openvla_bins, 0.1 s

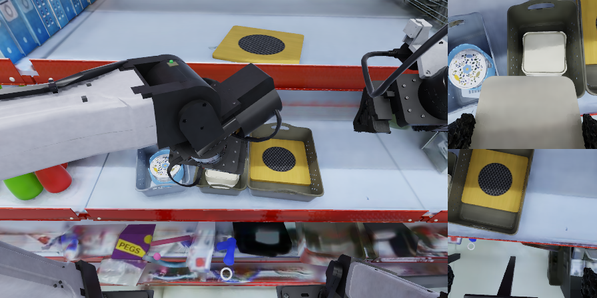R 257 -40 371, -5 24 97, 100 -1 5, 94. L -27 9 463, -2 13 99, 99 16 0, 80. Camera 548, 2 -68 -73

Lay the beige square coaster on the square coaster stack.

128 128 128 128 128 128 255 128 131 132 127 128 128 205
